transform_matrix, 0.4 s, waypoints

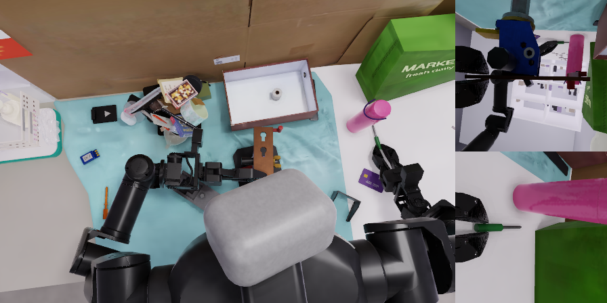R 267 -489 9, 83 -2 -55, 6 -99 13, 13. L 207 -63 182, -15 -99 0, 10 -2 100, 5. Camera 139 44 1116, 16 -2 -99, -12 -99 0
right matrix: 0.550 0.058 0.833 0.267 0.137 -0.990 -0.022 -0.489 0.824 0.126 -0.553 0.009; gripper: 0.013
left matrix: 0.984 0.098 -0.150 0.207 -0.149 -0.018 -0.989 -0.063 -0.099 0.995 -0.003 0.182; gripper: 0.005

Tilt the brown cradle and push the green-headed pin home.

right matrix: 0.550 0.058 0.833 0.266 0.137 -0.990 -0.022 -0.489 0.824 0.126 -0.553 0.009; gripper: 0.000
left matrix: 0.986 -0.079 -0.145 0.204 -0.145 0.002 -0.989 -0.063 0.079 0.997 -0.010 0.173; gripper: 0.000
